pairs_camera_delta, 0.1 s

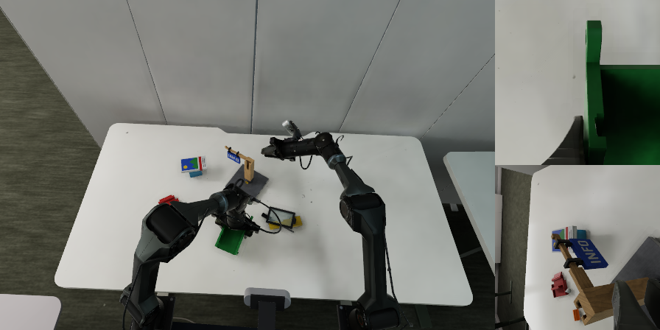R 70 -47 1067, -82 9 56, 55 37 75, 16. L -42 225 1010, -5 60 80, 93 32 -19, 78. Camera 1042, 3 -53 -85

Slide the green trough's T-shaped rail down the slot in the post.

R: position x=+36 y=+12 z=-22 rotation rx=+0.9 ry=-0.1 rz=+0.3 grip=-1 | L: position x=+3 y=-40 z=-7 rotation rx=+6.3 ry=+2.7 rz=-1.0 grip=-40
